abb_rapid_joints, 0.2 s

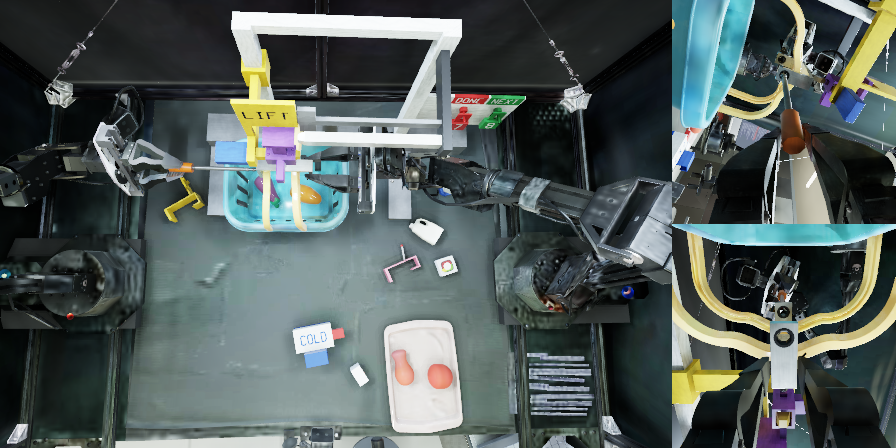R joints -36 10 34 -43 -54 28, 189 9 234, 2 100 0, -100 2 -1, 20. L joints 89 -3 60 -90 88 34, 197 258 209, -2 -100 0, 39 -1 92, 16. Camera 1 -1 899, 14 -3 -99, 0 -100 3
T_ROB_R: MoveAbsJ [-35.6,9.8,34.3,-43.2,-53.9,28.2], vmax, fine, tool0;
T_ROB_R: g_MoveTo 19.9;
T_ROB_L: MoveAbsJ [88.6,-3.2,60.0,-89.8,88.5,34.0], vmax, fine, tool0;
T_ROB_L: g_MoveTo 15.7;

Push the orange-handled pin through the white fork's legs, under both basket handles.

T_ROB_R: g_MoveTo 9.7;
T_ROB_L: MoveAbsJ [86.6,-2.9,59.9,-91.5,87.4,34.4], vmax, fine, tool0;
T_ROB_L: g_MoveTo 0.0;
